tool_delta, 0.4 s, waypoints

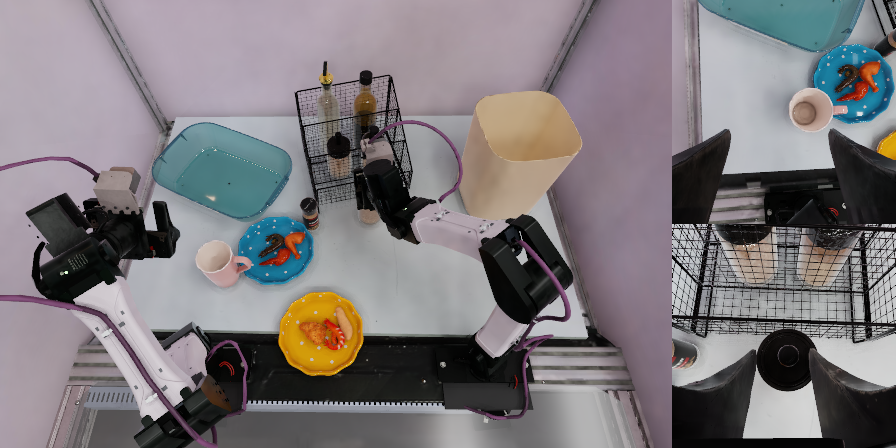R 50 809 589, -22 46 86, 97 0 25, 46. L -373 654 387, 7 58 81, 100 -1 -9, 86. Camera 943, -3 86 52, 100 4 0

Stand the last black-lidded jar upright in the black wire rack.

R503501509501500499499 L500500500500500500500
